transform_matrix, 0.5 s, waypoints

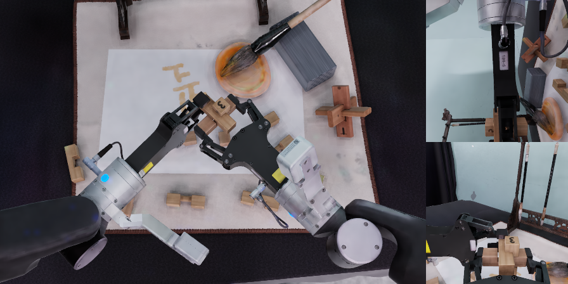R 412 -6 139, 74 68 0, 68 -74 1, 61. L 433 22 147, 70 -72 1, 3 1 -100, 18. Camera 143 -5 860, 31 1 -95, -3 -100 -2
right matrix: -0.004 0.677 0.736 0.412 0.004 -0.736 0.677 -0.006 1.000 0.006 0.001 0.139; gripper: 0.061
left matrix: -0.716 0.029 0.698 0.433 -0.698 0.007 -0.716 0.022 -0.025 -1.000 0.015 0.147; gripper: 0.018

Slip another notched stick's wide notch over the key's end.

right matrix: -0.007 0.682 0.732 0.411 0.000 -0.732 0.682 -0.005 1.000 0.005 0.006 0.140; gripper: 0.019
left matrix: -0.716 0.026 0.698 0.430 -0.698 0.010 -0.716 0.026 -0.025 -1.000 0.011 0.151; gripper: 0.000
